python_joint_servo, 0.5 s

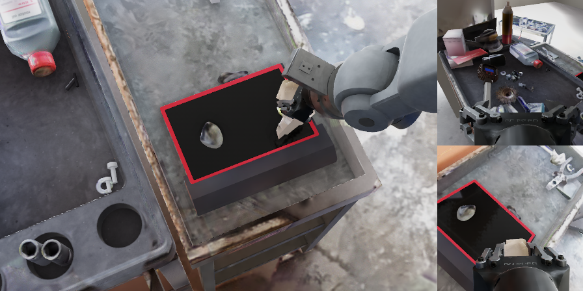R joints -133 -64 51 114 102 -7 22, 460 -160 -64, 43 18 -88, 77 -58 26, 39. L joints 143 -53 -112 -121 -53 35 52, 291 455 174, 73 -33 -59, -38 -92 5, 102. Camera 79 25 865, 31 -6 -95, -18 -98 0
right.servo_j([-2.325, -1.113, 0.888, 1.984, 1.774, -0.120, 0.392])
right.gripper.move(0.039)
left.servo_j([2.501, -0.932, -1.957, -2.119, -0.929, 0.604, 0.915])
left.gripper.move(0.102)

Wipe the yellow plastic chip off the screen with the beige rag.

right.servo_j([-2.342, -1.130, 0.904, 1.935, 1.786, -0.129, 0.366])
right.gripper.move(0.000)
